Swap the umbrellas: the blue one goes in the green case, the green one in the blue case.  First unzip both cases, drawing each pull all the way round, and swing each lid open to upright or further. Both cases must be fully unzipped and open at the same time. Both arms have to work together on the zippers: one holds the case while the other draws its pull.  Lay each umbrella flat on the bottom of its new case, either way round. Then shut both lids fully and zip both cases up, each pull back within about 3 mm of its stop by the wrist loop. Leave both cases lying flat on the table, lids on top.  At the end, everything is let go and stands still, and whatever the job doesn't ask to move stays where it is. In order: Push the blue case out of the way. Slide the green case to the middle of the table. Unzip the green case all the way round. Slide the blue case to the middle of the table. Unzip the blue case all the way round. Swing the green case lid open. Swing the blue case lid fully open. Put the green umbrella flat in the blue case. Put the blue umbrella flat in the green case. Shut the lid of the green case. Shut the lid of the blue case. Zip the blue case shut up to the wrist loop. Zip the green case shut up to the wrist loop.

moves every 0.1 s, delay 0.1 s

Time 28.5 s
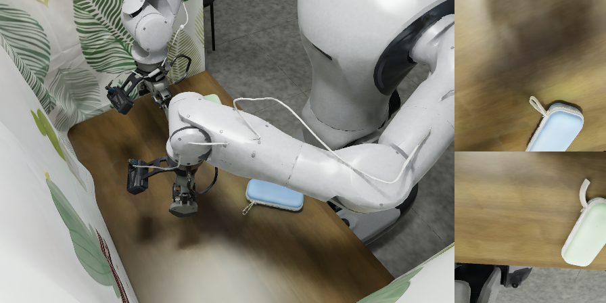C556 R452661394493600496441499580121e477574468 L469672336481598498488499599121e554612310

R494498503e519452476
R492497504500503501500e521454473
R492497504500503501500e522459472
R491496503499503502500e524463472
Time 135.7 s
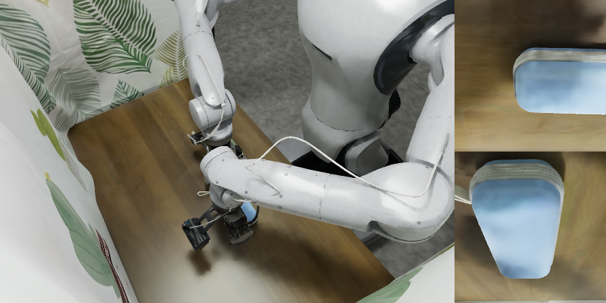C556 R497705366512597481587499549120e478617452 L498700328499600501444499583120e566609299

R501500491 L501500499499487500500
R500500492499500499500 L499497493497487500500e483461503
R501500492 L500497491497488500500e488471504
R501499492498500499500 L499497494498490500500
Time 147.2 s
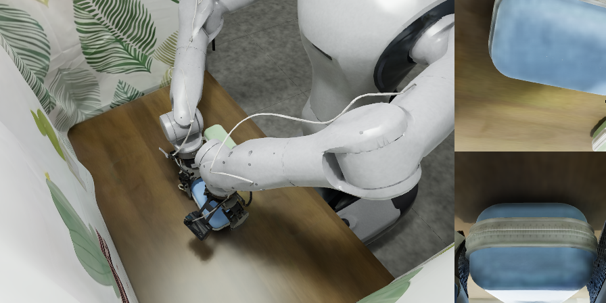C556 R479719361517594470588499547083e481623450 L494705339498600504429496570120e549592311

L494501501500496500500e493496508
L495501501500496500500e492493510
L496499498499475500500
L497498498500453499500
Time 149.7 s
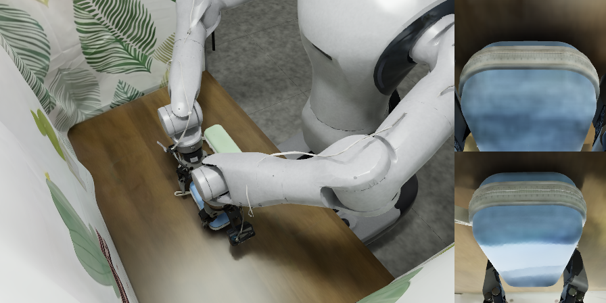C556 R479712362517594471588498547120e479620452 L490719339498600502412499453084e553612312

R499486499503495503500 L500500501500500500477
R498490501507490506500 Le504505498
R499491501508487508500 Le504505498
R498491501508487508500
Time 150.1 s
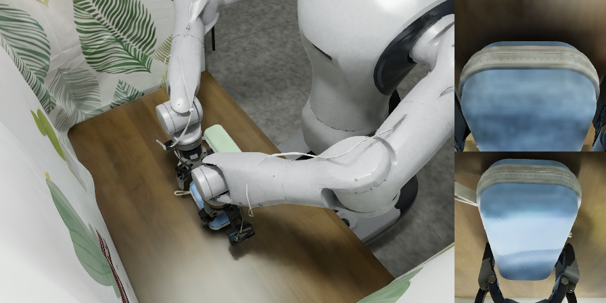C556 R478708364514597479584499555120e478617451 L490719340498600502412499453084e553613312

R499493499502470508500
R500496497496452508500
R501497499495448508500e498480490
R502497499495447508500e497468484
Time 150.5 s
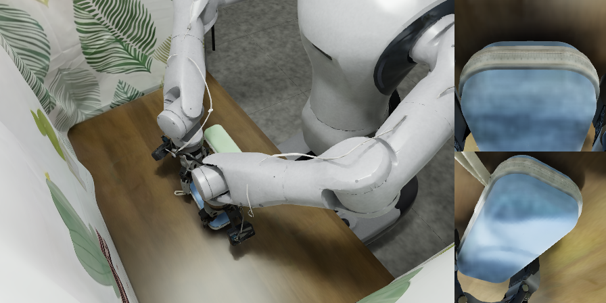C556 R478707364510598485539510591120e478611445 L490719340498600502412499453084e553613312

R500496501496441509500e499458477
R501497503496435510500e503455472
R499496508503448510500e506459470
R496494515510465510500e510467470
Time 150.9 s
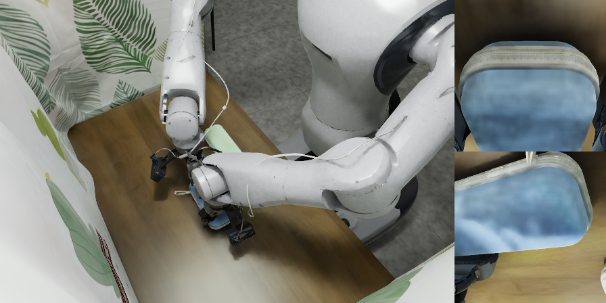C556 R478707363510598484481517597120e478602439 L490719340498600502412499453084e553613312

R495493505507487507500
R497494500505492505500
R498494503507490506500
R499495501506493505500
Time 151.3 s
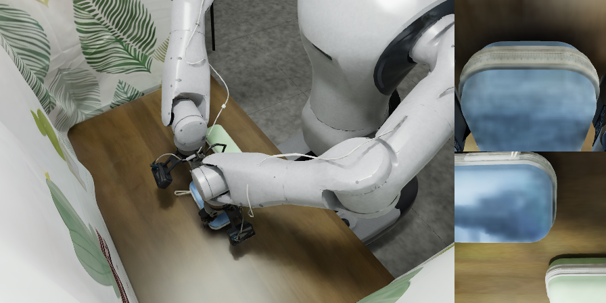C556 R476705367501600499454502589120e481594431 L490719340498600502412499453084e553613312

R501496498502498502500e506491489
R500498498e504493494
R499497499
R501498499
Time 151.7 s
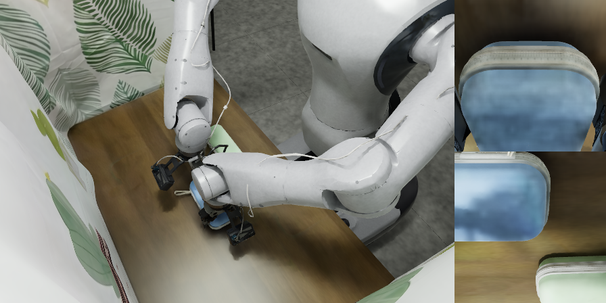C556 R476705367500600501453499588120e483591427 L490719340498600502412499453084e553613312

R502498498
R501499499
hold
hold
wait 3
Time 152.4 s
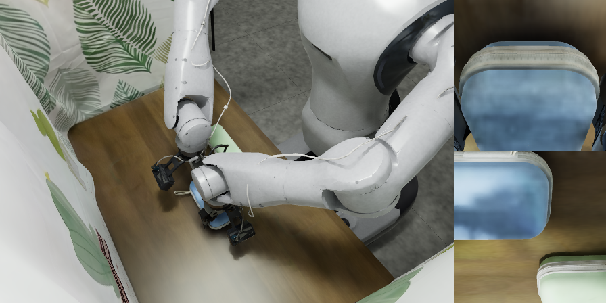C556 R476704366500600500453499588120e483591427 L490719340498600502412499453084e553613312

R514504504500496500500
R527509509500492500500
R529509510501492499500
R517519505501492499500
R510531500500492500500e509514484
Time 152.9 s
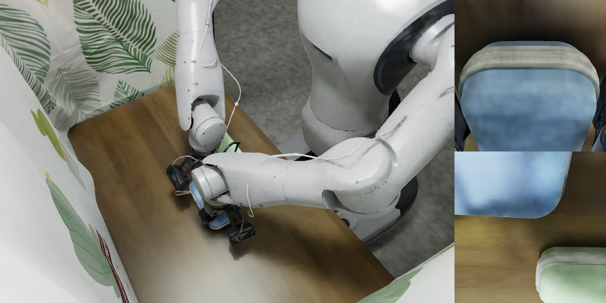C556 R484708369499600500445499583120e483591427 L490719340498600502412499453084e553613312

R509532501501493500500e509515484
R503524501501496500500
R499520499
R494512508500501500500
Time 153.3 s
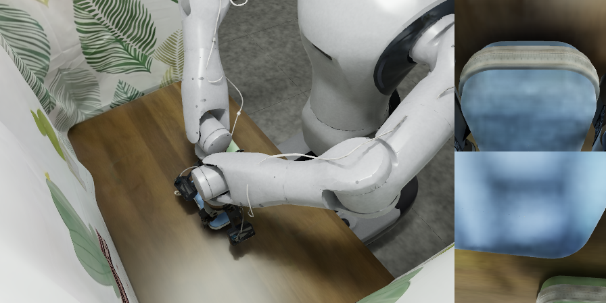C556 R486719368500600501438500579120e485597423 L490719340498600502412499453084e553613312

R490505515
R487501519
R486501519
R485501523
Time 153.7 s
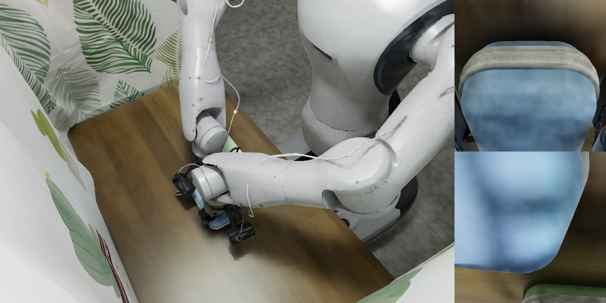C556 R484720373500600500439500579121e484597426 L490719340498600502412499453084e553613312

R483501526
R484501525
R487501521501500501500
R489500517
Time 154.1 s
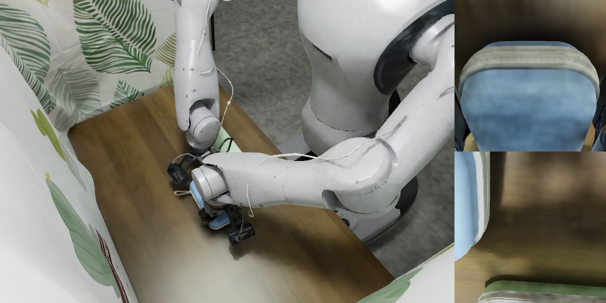C556 R479720381500600500439500579121e481595431 L490719340498600502412499453084e553613312

R491500514
R491501512500503500500
R490501511500505500500
R490501509501507500500
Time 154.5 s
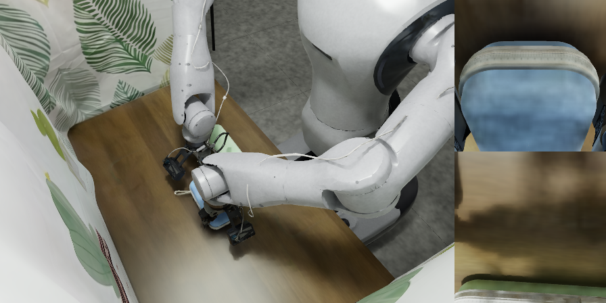C556 R476720386500600500440500580121e479594434 L490719340498600502412499453084e553613312

R488501507501509501500
R489501502500509500500
R490501498499509500500
R487500494499505500500
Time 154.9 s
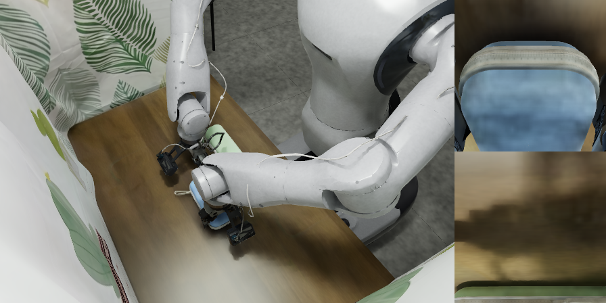C556 R473720388500600501450499587121e478595436 L490719340498600502412499453084e553613312

R484500492
R482500489
R481501489
R481501489
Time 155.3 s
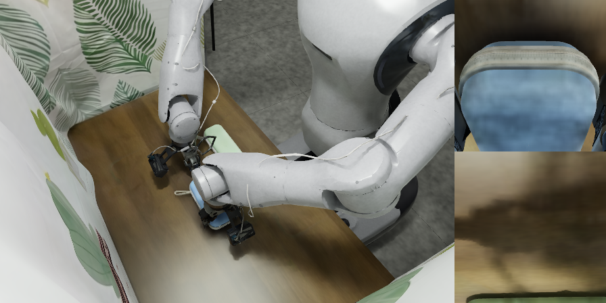C556 R466720385500600501453499588121e479597435 L490719340498600502412499453084e553613312

R481501489
R484501489
R488501490
R494502490
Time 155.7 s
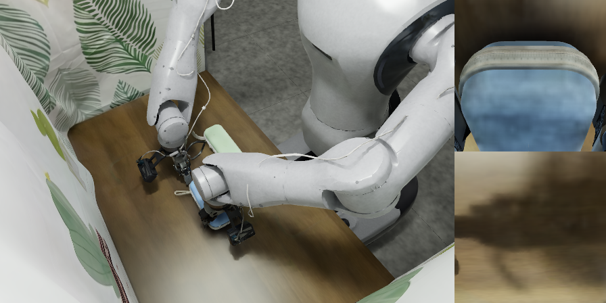C556 R459720381500600501453499588121e481600431 L490719340498600502412499453084e553613312

R497502490
R500502492
R501501493
R503501494
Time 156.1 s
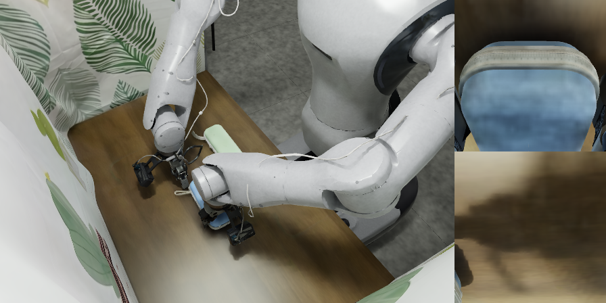C556 R458720378499600501453499588121e482602429 L490719340498600502412499453084e553613312

R503501493
R504502493
R506502493
R506501495
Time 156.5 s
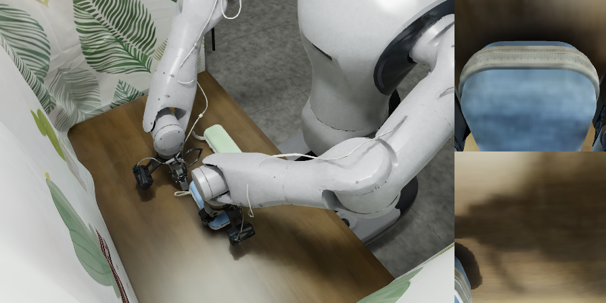C556 R458720375499600501453498588120e483603427 L490719340498600502412499453084e553613312

R505501495
R505501496
R505501496
R505501496
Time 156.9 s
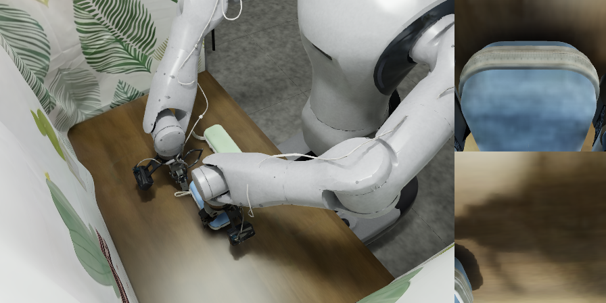C556 R458720375499600501453498588119e484603427 L490719340498600502412499453084e553613312

R505501496
R505501496
R505501496
R505500496
R505500496
R505500496
R505500496
R505500496
R505500496
R500500498
R495501499
R494499504
R494497510
R496489516
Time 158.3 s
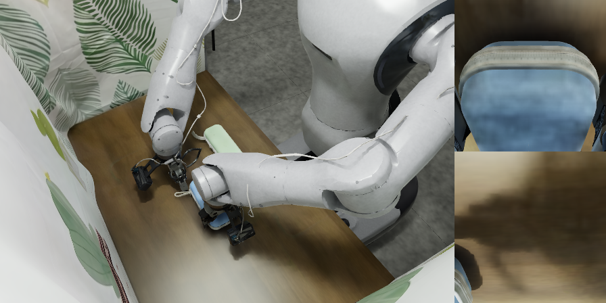C556 R457720376500600500452500588120e483602427 L490719340498600502412499453084e553613312

R497482518
R497471512 L507494502501502500490
R496464505 L513489503501504500490
R496475500 L508490499
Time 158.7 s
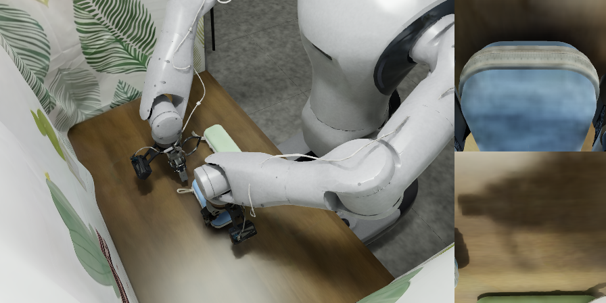C556 R457712381500600501452499588120e480594432 L493718341498600504411500455084e554613311

R508486511504506497500 L513494500499504501490
R521489523509510492500 L524497504499508501490
R514492515506506495500 L518498503499506500490e513501489
R512492515506507495500 L517498503499505501490e513502490
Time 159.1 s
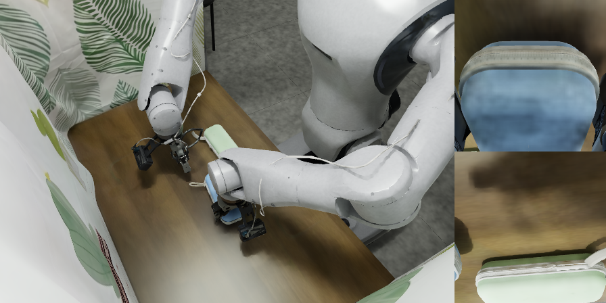C556 R462705385506600507459496591120e479589434 L500716342499600503407500463084e558610306

R521491522509510492500 L524498506500508501490
R513494516506507495500 L520500505501506500490
R514494517506507495500 L519499503500506500490
R521492523509510492500 L524498504499508500490
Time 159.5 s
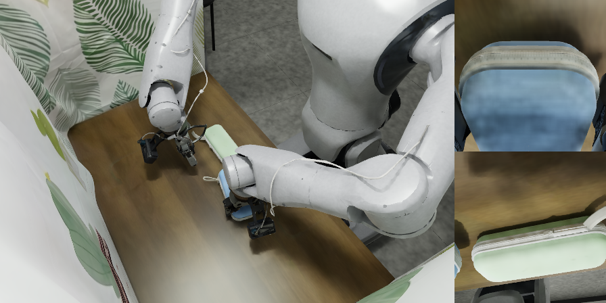C556 R469702391516597515469490595120e479586435 L509716345498600503404499472084e563611302

R514495517506506494500e503491496 L518498504500505500490
R510501514498509501500e497487513 L518501503500505501490
R513503517493513505500 L524504505499508501490
R520503523491516503500 L521506505500506500490
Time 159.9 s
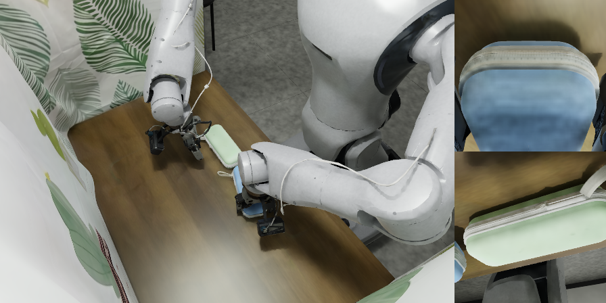C556 R476702397521597514482490598120e479583439 L518717347498600503402499483084e566610299

R520503521491516503500 L509506502500502500490e507508498
R513501514495509501500e498491522 L501503498e505507499
R505499505503526500500e501494505
R497499502510546501500 L498499498
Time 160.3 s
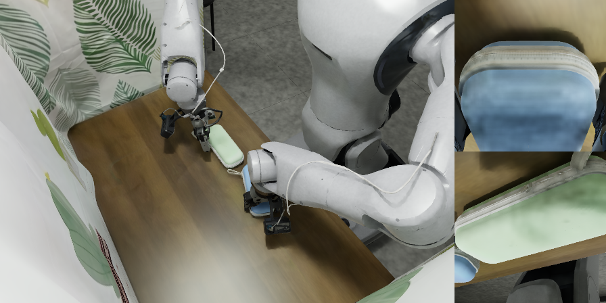C556 R482703402519598501512497599120e475581454 L522719349499600504401499487084e569612298

R499500503511554500500 L499499498
R500501504512558499500 L499499498
R506502511505543500500e501493509 L499499498
R510503516500527502500e499494521
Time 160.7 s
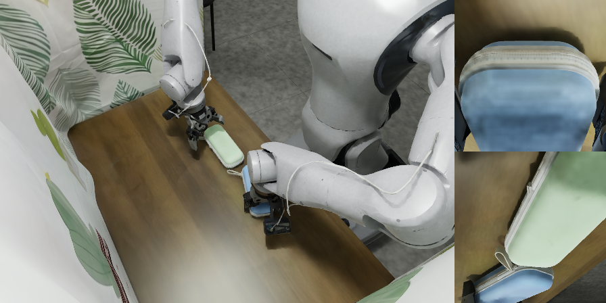C556 R483703402520598498565488575120e475580455 L522719348499600503401499486084e569612298

R512503518497513502500
R507501509497506501500
R505501509498504501500
R504502507497505502500
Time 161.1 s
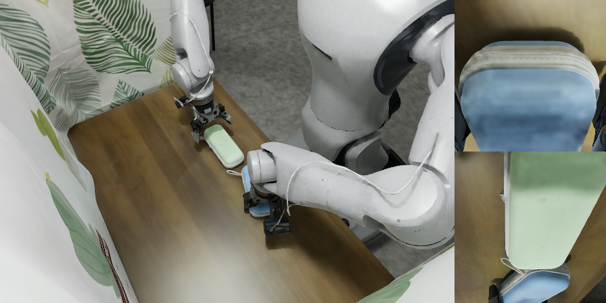C556 R487704406516598491579492561120e475579462 L522719348499600503401499486084e569612298

R506502509497505501500e499507521
R504501507498504501500e499508521
R505502505498504500500
R506502505497504500500
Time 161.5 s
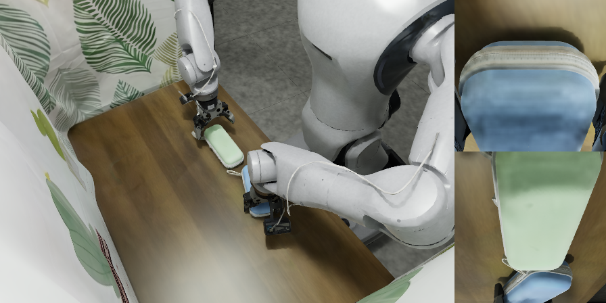C556 R488704408513598487583497556120e475581468 L522719348499600503401499486084e569612298

R506502506498504501500
R504502506499503500500
R501501504 L500500500500501500538
R499501502e500504507 L500500500500500500538
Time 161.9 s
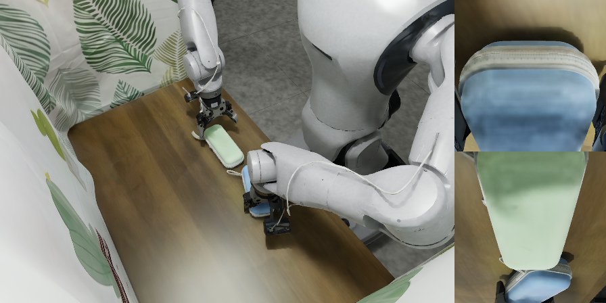C556 R490705410512598484585498552120e475582471 L522719348499600503401499487087e569612298

Re500504505 L500500500500500500529
L500501500500500500510
hold
hold
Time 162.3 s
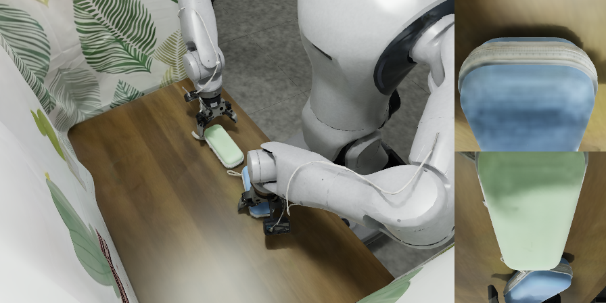C556 R490705410512598483585498552120e475583473 L522718348499600503401499487120e568612298

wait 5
R498514502498500500492 L500486506495500499500
R497528504496500499492 L499472511490500498500
R498535507497501497495 L495464517489501499500
R499523506 L495477510493501500500
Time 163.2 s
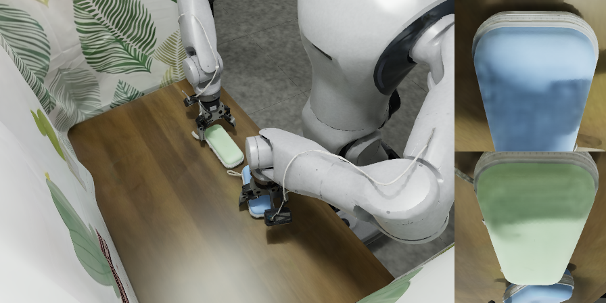C556 R489712410513597479585500553113e475587473 L522712350501600493401500486120e565610300

R500515503496501497500 L492488503499506501500
R500513500491500495500 L491493495501509500500
R498511507495501496500 L489493493501511500500
R496506510 L488493493500511500500
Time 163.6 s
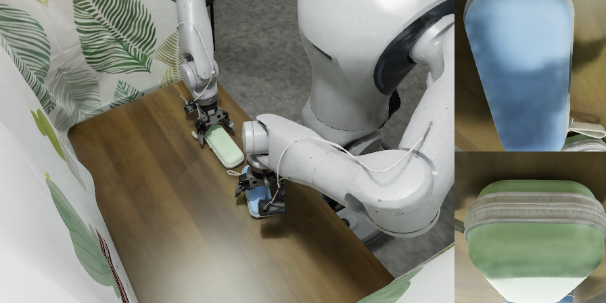C556 R489718411518594472585500553113e475593474 L520707352500600491400500496120e562607302

R498501505500500500460 L488494493500510500500
R499500502500500500460 L488495493501510500500
R500500500500500500461 L488496492501511499500
R500500500500500500478 L488496492500511500500
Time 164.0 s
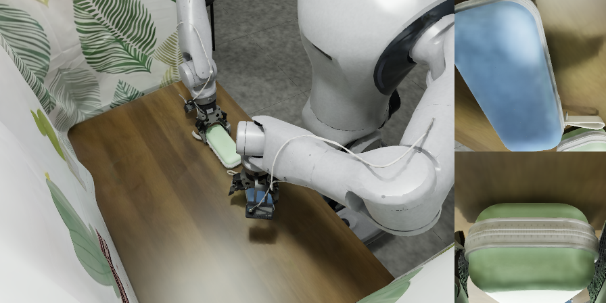C556 R488719413518594472585499552083e475593476 L515705349500600492401500512120e561604301

R500500500500500500478 L487497493500510500500
R500500500500500500478 L488498494501510500500
R492497500 L486498493501510500500e491484505
R484495500 L487498493501510500500e488480506
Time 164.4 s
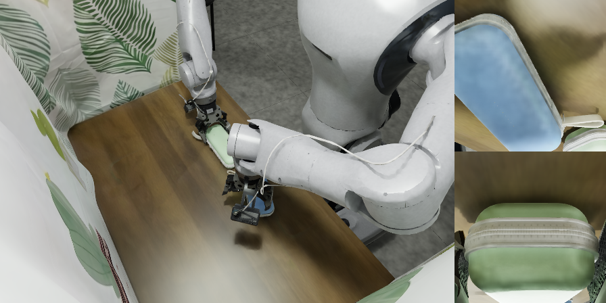C556 R488719413519594472585499552083e475593476 L511705347499600495404500527120e560603302

R471496499499501501490 L487497489499511500500
R463498499 L489498491499511499500
R473499499 L493498495500506500500
R478498488500502501490 L492498496500506500500e490483507
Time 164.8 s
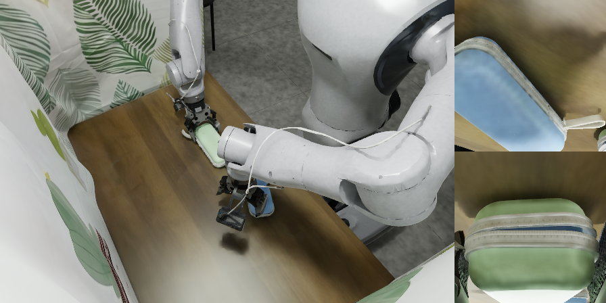C556 R478718414518594472586499552083e475592475 L506704344499600495409501541120e557598304

R478499479 L490499494500510499500e487479510
R482499468 L486497489499511500500
R495500464 L488498490500510500500
R502500476 L493498494500506500500e491485509
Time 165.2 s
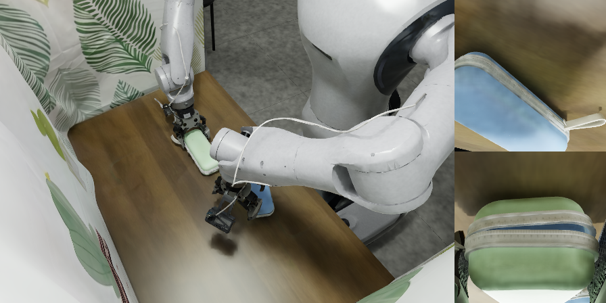C556 R470718405517594471587499550083e474594469 L502704343498600497416500554120e553593307

R505500476 L493498494499506500500e488481513
R507500470500501500490 L490498491499509500500
R506499474 L491498492499506500500
R506499474 L492498494500506500500e490487513
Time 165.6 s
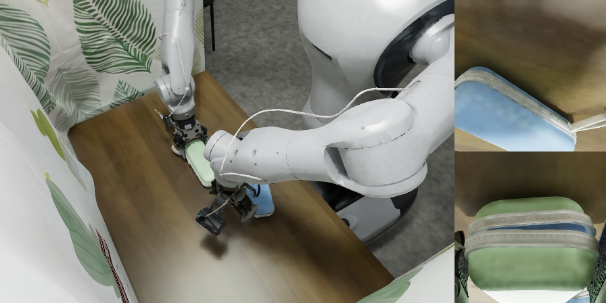C556 R472718395517594471587499550083e474596461 L499704341499600498422500562120e550588311

R506500469500501500490 L490499495501509500500e488485517
R506499474 L491498491498506500500
R506500475 L491498492499506500500
R507501469e503515486 L490498494500509500500
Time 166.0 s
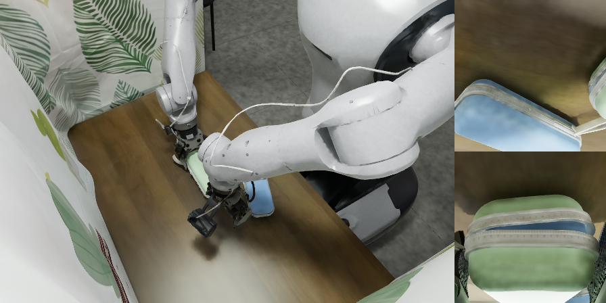C556 R474718385517594471587499549083e474598454 L496704339499600499428500570120e546585315

R507499474e502515494 L492498494500506500500
R508499475499501499490 L492499495500506500500e494494511
R506500473 L491499494500507500500e493495512
R507499474 L492498493499506500500
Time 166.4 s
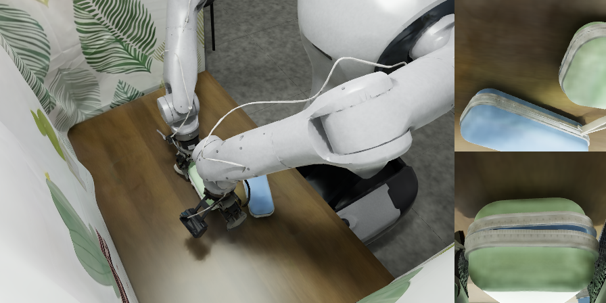C556 R476718373517594471588499548083e475603449 L493704338500600500438500578120e544584319

R506500480e503514494 L493498495500505500500
R505500482e503516497 L493499496500505500500
R505500482 L494499496500504501500
R504500486499501500490 L496499497500503500500
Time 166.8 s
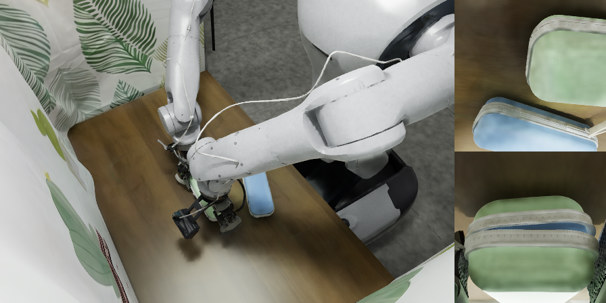C556 R478718367517594471587499548083e476607446 L490704336499600500443499582120e543583321

R504499489 L497499498500503500500
R503499491e502511500 L496500498
R502499493e502513504
R502501496 L497500499500503500500
